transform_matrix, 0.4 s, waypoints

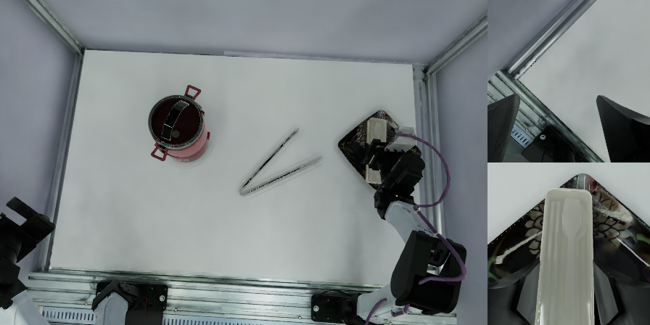R 477 -390 45, 88 -1 -47, -2 -100 -1, 55. L 171 487 256, 45 45 -77, 72 -70 1, 89. Camera 197 -1 1009, 21 1 -98, 6 -100 0
right matrix: 0.466 -0.016 0.885 0.477 -0.019 -1.000 -0.009 -0.390 0.885 -0.013 -0.466 0.045; gripper: 0.055
left matrix: 0.536 0.716 0.447 0.171 0.560 -0.698 0.447 0.487 0.632 0.011 -0.775 0.256; gripper: 0.089

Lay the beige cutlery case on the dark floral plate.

right matrix: 0.408 -0.069 0.910 0.483 -0.026 -0.998 -0.064 -0.406 0.913 0.002 -0.409 0.044; gripper: 0.015
left matrix: 0.538 0.717 0.443 0.171 0.558 -0.697 0.451 0.487 0.633 0.005 -0.774 0.257; gripper: 0.090
